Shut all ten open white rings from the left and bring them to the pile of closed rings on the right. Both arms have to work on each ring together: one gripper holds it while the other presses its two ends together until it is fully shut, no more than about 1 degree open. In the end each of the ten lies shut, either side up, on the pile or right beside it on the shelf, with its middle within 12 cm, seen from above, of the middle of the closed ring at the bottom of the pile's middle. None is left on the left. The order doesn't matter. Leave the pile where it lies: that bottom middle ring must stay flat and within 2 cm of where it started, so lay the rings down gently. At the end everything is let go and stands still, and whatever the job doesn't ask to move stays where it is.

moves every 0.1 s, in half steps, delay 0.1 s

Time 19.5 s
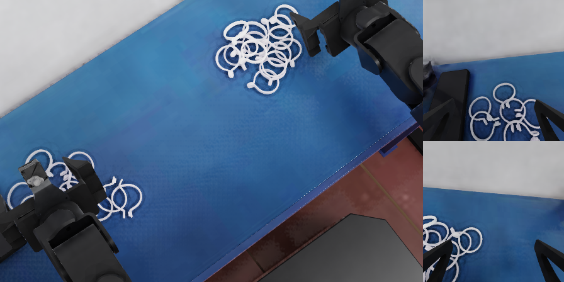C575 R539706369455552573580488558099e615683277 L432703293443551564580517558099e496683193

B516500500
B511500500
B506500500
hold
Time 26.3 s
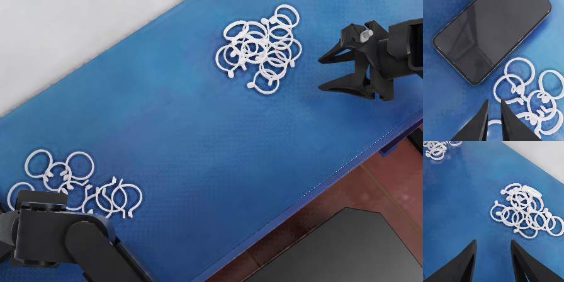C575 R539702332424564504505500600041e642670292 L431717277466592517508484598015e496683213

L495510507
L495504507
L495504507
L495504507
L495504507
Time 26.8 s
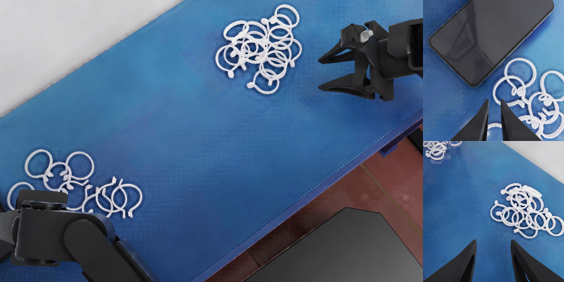C575 R539702332424564504505500600041e642670292 L431718278467593517508485599015e495683213

L497502505
hold
hold
hold
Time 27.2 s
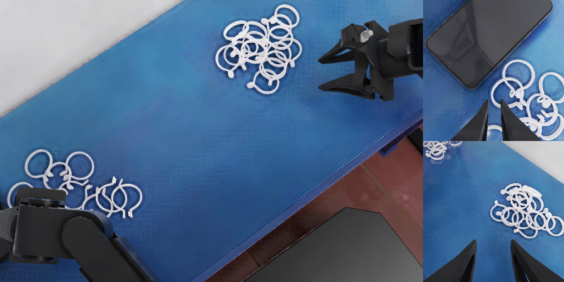C575 R539702332424564504505500600041e642670292 L431718278467593517508485599015e495683214

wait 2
R493500495503500502500 L497506500497498500500
R485498490506498502500 L494512498
R477498481506496502500 L493520500
R470492474505494506500 L493524500
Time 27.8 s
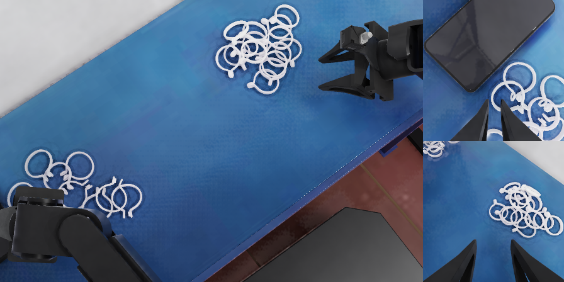C575 R539703332425566505504496600041e642670292 L429719278466593516507486599015e494683215

R460488470506494509500 L497522500
R457490467506494509500 L499514502
R454488465508492510500 L499506502
R455488466508492510500 L502504501
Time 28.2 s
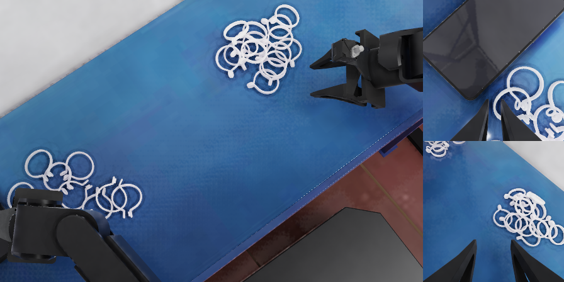C575 R535703329423563506500490600041e640672291 L428722278466593515507486599015e494682215

R453486467508492510500 L503504500500498500486
R451486465508494510500 L503504500500498500486
R449484464508494510500 Le490500493
R451482465509492511500 Le489498492
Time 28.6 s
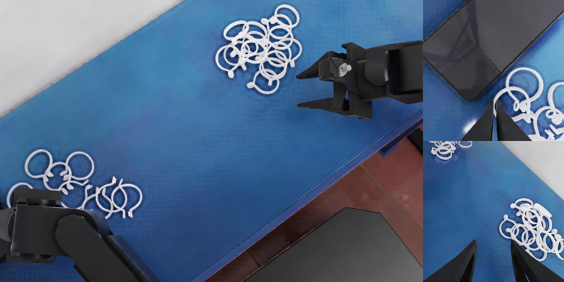C575 R529702324421560507496483599041e637674289 L428722278466593516505485599003e494682215

R450482467509492511500
R451482468509492509500 L502504497
R449480469509492511500 L500496497
R448478470511492512500 L501488498
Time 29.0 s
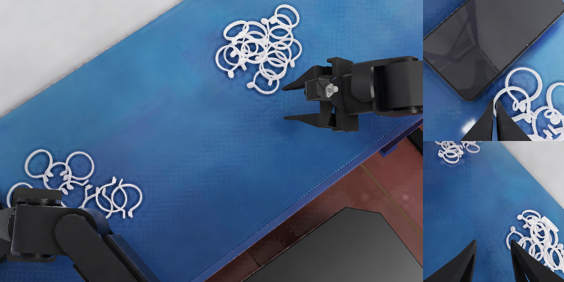C575 R523702320419558507492476597041e633676288 L429722279467593515506486599003e493682215

R449480471509494511500 L497468498
R448478470509494511500 L496448499
R449478471509494511500 L516442516505510506498
R451478473508492510500 L541448529510520507498
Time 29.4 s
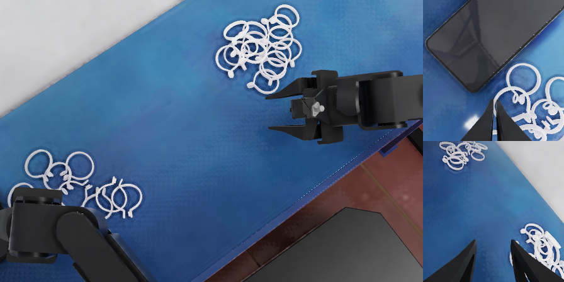C575 R518702316417555508489470595041e630677288 L430717278468594515507487599003e493682214

R459480478506494509500 L548464529509520504498
R461480482506496509500 L559480524510518502498
R464482482504496508500 L567482533512522501498
R460482477503494510500 L583482542513524499498
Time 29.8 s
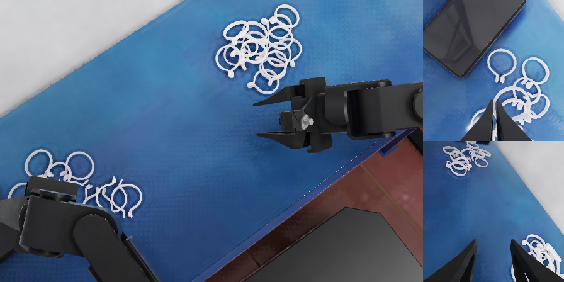C575 R514702313416553508487466593041e628678287 L438712283468592523522484596003e495683211

R459482481506496509500 L585482543513524499498
R461484482506496509500 L583482542513524499498e520506485
R462484481504496508500 L583484539513524499498e516506484
R463488483505496506500 L579484537512526501498
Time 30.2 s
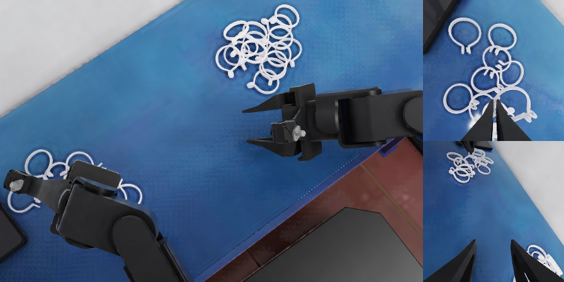C575 R509701311414550508485461591041e625679287 L455710291475590534539477589003e500685209

R464488485504496508500 L576484534513524499498
R465490483503496507500 L579484536513522499498
R465494487501498506500 L586486541514524498498
R465492487 L584486540512524496498e508502496
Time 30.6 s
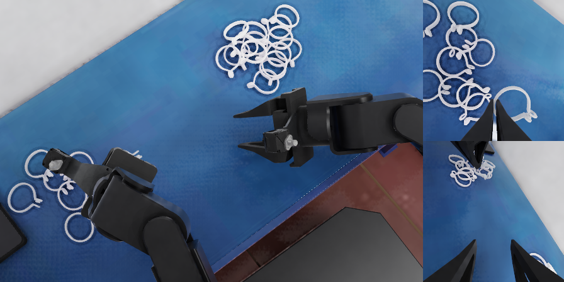C575 R507701309413549507484458589041e623679288 L466709297480588542552473581003e502685208

R465494490 L571486531510520497498e499500494
R471494492 L551486521509516501498
R473494493 L535490513507510500498
R475494494 L537494509506510499498
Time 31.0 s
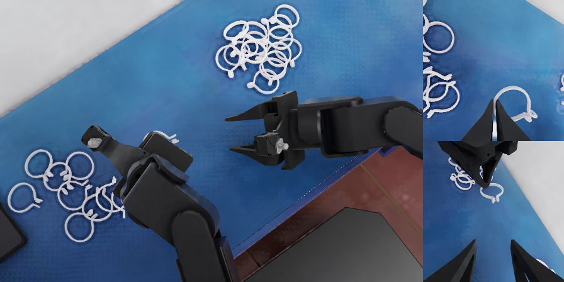C575 R504701309413549507484458590041e621680287 L476708302485587548560469574003e503685208

R473494493 L538492512506510499498e492500494
R475494494 L532492510506508499498e487500494
R475492494 L523490506504508501498
R476492495 L514488505506504499498
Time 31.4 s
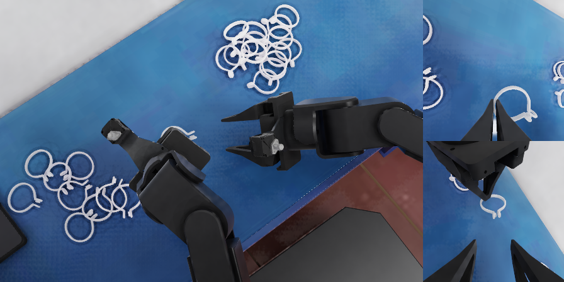C575 R503702309413549507484458590041e619680288 L481708304489586550564468570003e503685208

R475490494 L515488506506504499498
R476490495 L519488508504506501498
R477492494 L521490508506506499498e490498498
R479492495 L517490507506504499498e488500496
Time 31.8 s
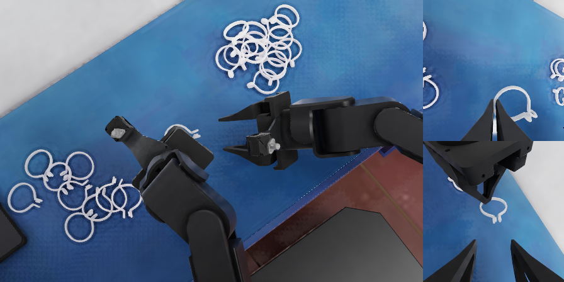C575 R502703309413549507484458589041e619680288 L485708305491585551566466567003e502685208

R480490493 L504488501
R480488493 L498488499
R480488493 L502488501
R481488492 L502488501
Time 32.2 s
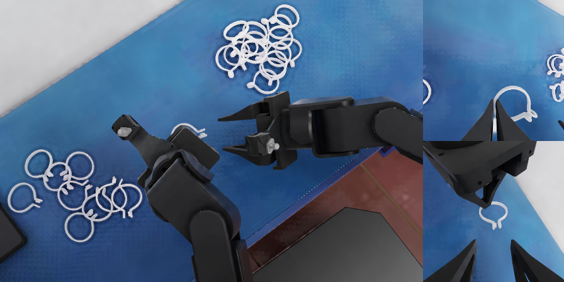C575 R501703309413548507484458590041e618681288 L485709305492585551566466567003e502685208

R485490494 L502488501
R494496498 L500492500
hold
hold
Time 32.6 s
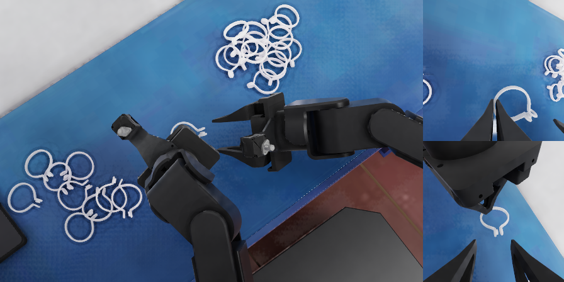C575 R500701308412547507485458590041e616681289 L485707305491585553566466567003e501685208

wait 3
R493502503501492496500
R488502506501484491500
R484500516502482490500
R491504520501484488500
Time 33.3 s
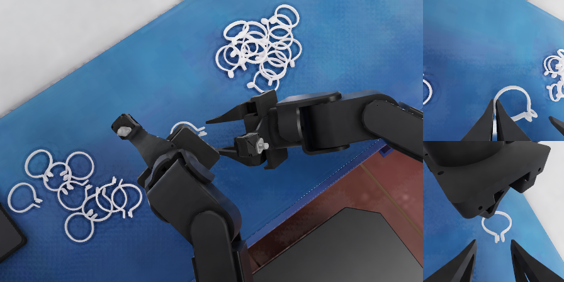C575 R496700309414550498474459587041e613679293 L485707305491584553566466567003e501685207

R496516512500490490500
R498522510502498494500
R500524503
R500522500
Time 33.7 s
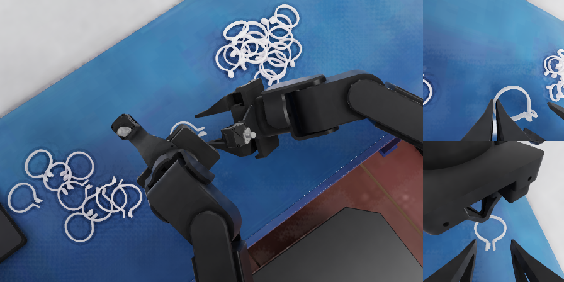C575 R494702310415553496470459586041e609678297 L485707305491584553566466567003e501685207

R497514500
R493510500
R494504498
R497504498
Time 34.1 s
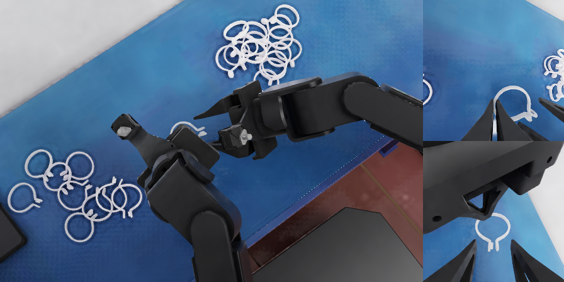C575 R493703310416553496470459586041e609678297 L485707305491584553566466567003e501685207

R501504498498500499460
R501504498498500499460
R501502498498500499474
R500500500500500500494
